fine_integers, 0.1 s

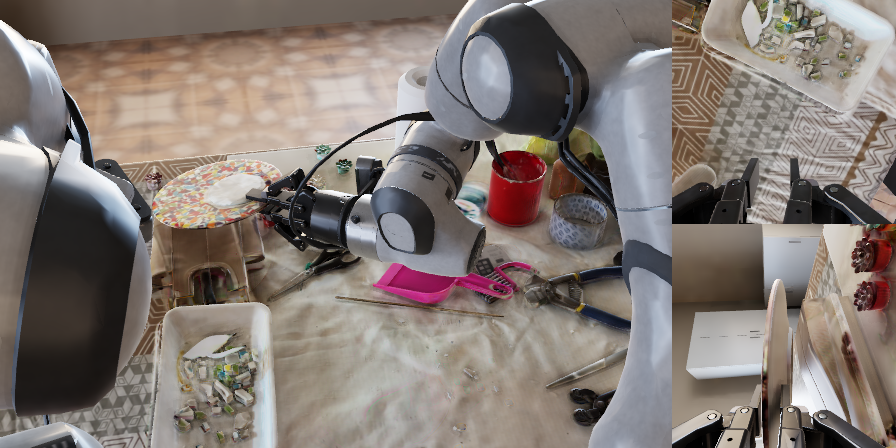R 658 26 114, 63 76 -14, -12 -9 -99, 16. L 367 257 184, 0 0 -100, -93 -37 0, 30. Camera -349 82 887, 76 -13 -63, -17 -99 0
65779,2633,11356,-16261,6153,-4813,1637,36735,25728,18420,-26033,17583,-54,2961

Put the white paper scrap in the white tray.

68405,3903,10719,-16345,6421,-5466,29,36697,25746,18425,-26027,17578,-53,3023
